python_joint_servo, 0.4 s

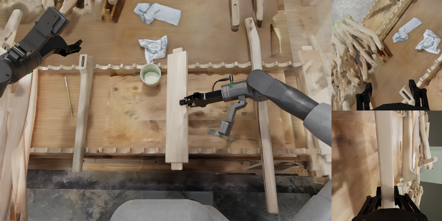R joints 95 45 -121 -85 -27 -49 -20, 408 -27 77, -9 92 -38, 0 38 92, 21. L joints 26 110 -47 -106 -71 46 -18, 535 302 315, 81 -21 -54, -52 -68 -51, 72. Camera 164 -5 824, 28 6 -96, 2 -100 -5
right.servo_j([1.664, 0.789, -2.112, -1.482, -0.463, -0.856, -0.353])
right.gripper.move(0.021)
left.servo_j([0.460, 1.920, -0.825, -1.848, -1.245, 0.807, -0.309])
left.gripper.move(0.072)

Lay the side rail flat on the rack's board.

right.servo_j([1.741, 0.805, -2.144, -1.516, -0.402, -0.867, -0.320])
right.gripper.move(0.000)
